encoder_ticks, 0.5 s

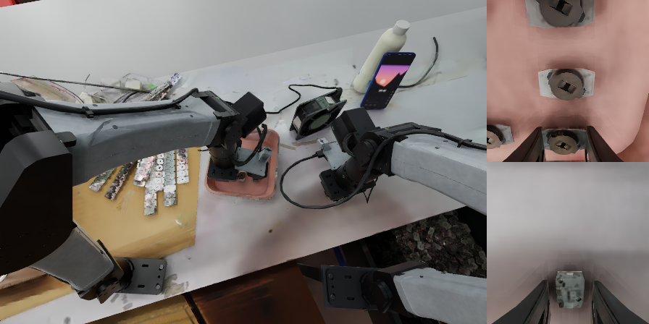R joints 17 88 43 -46 0 -4, 215 -214 17, -1 0 -100, 35 -94 0, 30. L joints -41 110 71 -51 0 53, 253 55 21, -1 0 -100, -100 7 1, 29. Camera 56 -4 554, 39 4 -92, 5 -100 -2
2238,3045,2540,1524,2049,2003,30,1577,3303,2856,1464,2048,2649,29

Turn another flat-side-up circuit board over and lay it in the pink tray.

2238,3046,2538,1527,2049,2001,31,1576,3303,2848,1470,2047,2645,25
